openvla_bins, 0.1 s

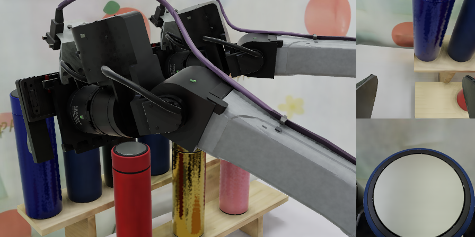R -53 -57 928, -64 -4 77, 76 -23 61, 73. L -158 20 659, -63 -3 78, 76 -25 60, 84. Camera 631, 0 -93 -36

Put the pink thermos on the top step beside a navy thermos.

136 130 119 128 128 127 211 128 128 128 128 128 128 246
